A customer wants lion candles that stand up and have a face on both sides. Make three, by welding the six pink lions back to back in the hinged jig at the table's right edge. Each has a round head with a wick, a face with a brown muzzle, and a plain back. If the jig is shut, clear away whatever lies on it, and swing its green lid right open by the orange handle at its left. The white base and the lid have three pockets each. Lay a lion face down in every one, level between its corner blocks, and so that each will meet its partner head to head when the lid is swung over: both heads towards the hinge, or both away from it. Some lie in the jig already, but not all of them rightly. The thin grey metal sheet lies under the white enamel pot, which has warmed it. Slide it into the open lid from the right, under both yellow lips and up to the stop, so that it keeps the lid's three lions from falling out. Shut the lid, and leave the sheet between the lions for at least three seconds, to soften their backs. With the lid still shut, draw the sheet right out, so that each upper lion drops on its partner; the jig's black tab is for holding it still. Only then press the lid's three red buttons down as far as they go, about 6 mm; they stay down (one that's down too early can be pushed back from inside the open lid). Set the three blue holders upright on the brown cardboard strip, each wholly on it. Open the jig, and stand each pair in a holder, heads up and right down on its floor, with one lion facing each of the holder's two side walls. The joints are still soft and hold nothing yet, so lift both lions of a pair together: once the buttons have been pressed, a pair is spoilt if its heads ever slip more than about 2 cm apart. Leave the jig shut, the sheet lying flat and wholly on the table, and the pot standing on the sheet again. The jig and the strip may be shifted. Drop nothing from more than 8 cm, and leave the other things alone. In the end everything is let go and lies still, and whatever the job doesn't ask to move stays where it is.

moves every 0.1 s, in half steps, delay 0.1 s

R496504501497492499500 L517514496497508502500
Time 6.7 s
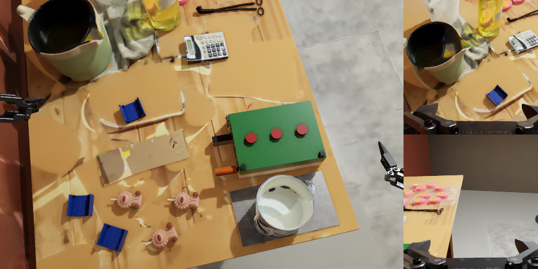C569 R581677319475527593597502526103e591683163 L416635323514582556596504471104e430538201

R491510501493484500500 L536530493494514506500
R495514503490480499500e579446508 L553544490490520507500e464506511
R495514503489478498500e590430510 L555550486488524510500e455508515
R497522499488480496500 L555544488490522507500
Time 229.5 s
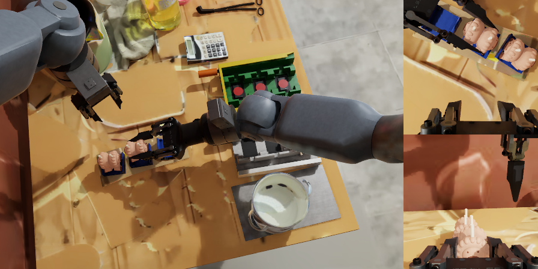C569 R442703318405526484483499599036e579632293 L435695336500600501422501437047e413564269

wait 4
R499506503497500502490
R499516503494502502490
R500522500494502499490
R501518497
R502518499
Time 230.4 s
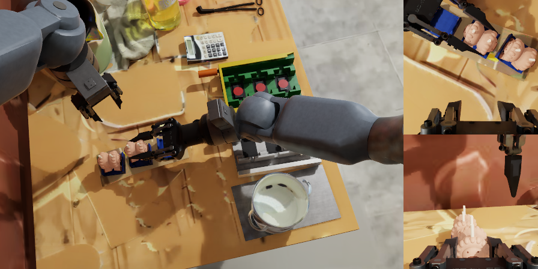C569 R442706319404525484484501599036e578634293 L435695336500600501422501437047e413564269

R501524497e484502505
R501516497e486498504
R502508499
R503502501500500500514
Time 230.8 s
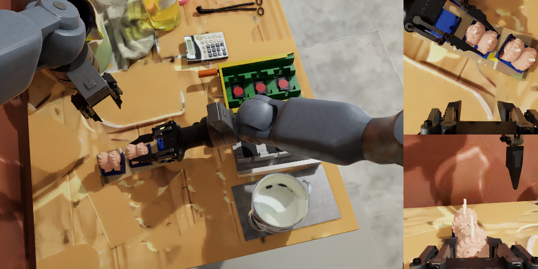C569 R442708318404525484484502599036e576634294 L435695336500600501422501437047e413564269

R502504499500500500513
R502504499500500500511
R503504498
R503504498
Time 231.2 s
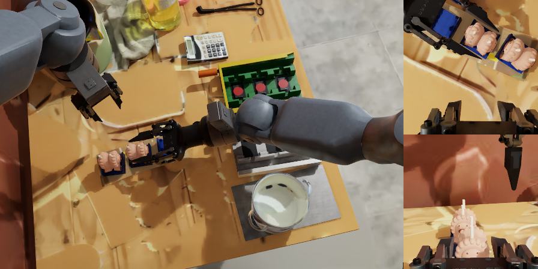C569 R442708319404524484484501599047e577634293 L435695336500600501422501437047e413564269

R503504498
R502504499
R502504499
R502504499
R525492503
R549478506
R575452513500500493500
R585434514500498486500
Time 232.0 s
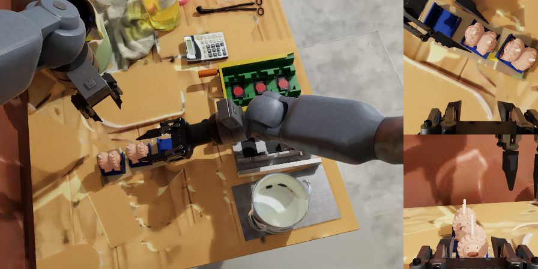C569 R451704320405527484484502599047e583628291 L435695336500600501422501437047e413564269

R585428514506496477500
R581436507509496470500
R562458500517486475500
R548480497524476482500
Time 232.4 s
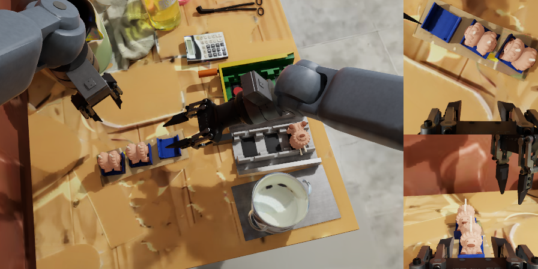C569 R467692322412545482479498598047e592611287 L435695336500600501422501437047e413564269

R547500498525474484500
R550502503525476484500
R552504502524476482500
R552506502524474482500
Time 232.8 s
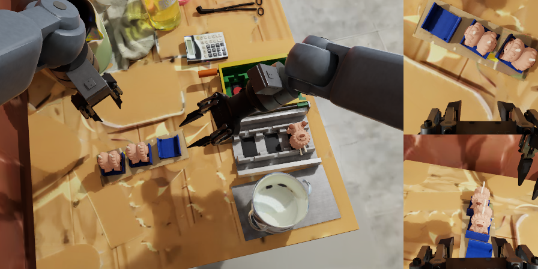C569 R478693321423559475460485590047e592603285 L435695336500600501422501437047e413564269

R552504502525474484500
R552506502525476484500
R552506500524476482500
R553506497524474482500
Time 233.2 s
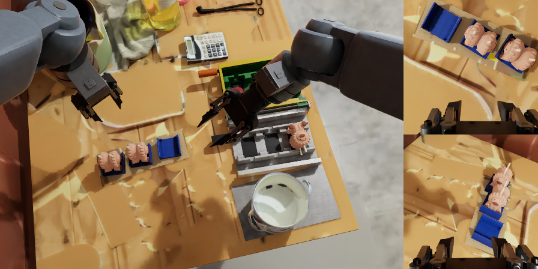C569 R487695322434571474443476579047e591596283 L435695336500600501422501437047e413564269

R551504498524474482500
R551504498524474482500
R551504498524474482500
R550506496525474484500e516482480
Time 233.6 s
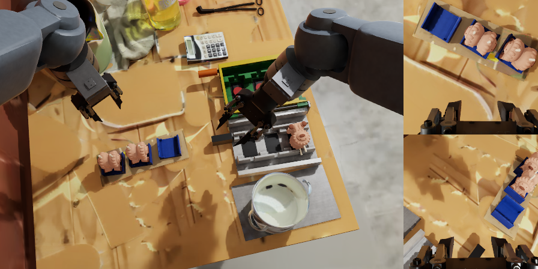C569 R500696322452585478424472559047e592590280 L435695336500600501422501437047e413564269

R550504496523476485500e520486480
R547502496522476486500
R547502498525474484500
R550506496525474484500
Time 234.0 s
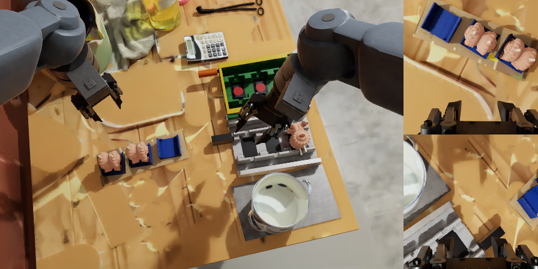C569 R511698323466593487412473538047e595585276 L435695336500600501422501437047e413564269

R551504493522474483500
R551504493522476483500
R549504494523474485500e530498473
R551506493523474485500e535502473
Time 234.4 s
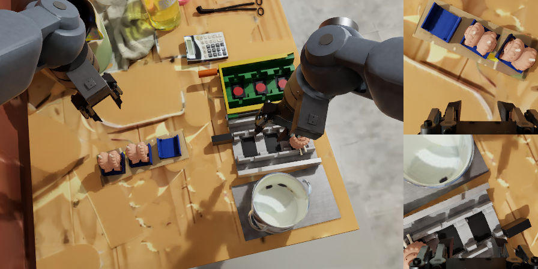C569 R523699323480598500403480516047e599582271 L435695336500600501422501437047e413564269

R546506494523474485500
R541504493522476486500
R527504490511486491500
R522504493509490492500
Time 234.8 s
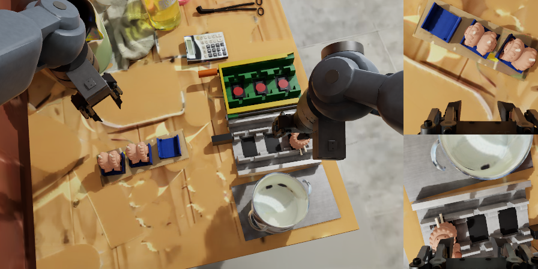C569 R531700323489599511401489499047e604582267 L435695336500600501422501437047e413564269

R526502500513488491500
R524504494512488492500
R518502495508490495500
R511502495505492497500
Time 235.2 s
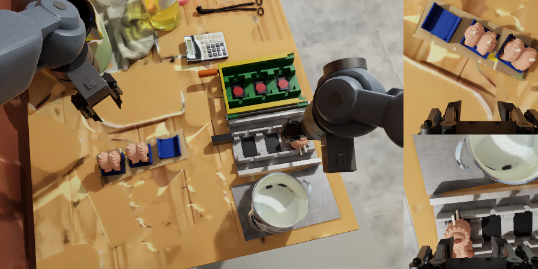C569 R536701323494598519401496489047e606582264 L435695336500600501422501437047e413564269

R512502497505494497500
R512502497507494496500
R513502498507494496500
R515502497507494496500
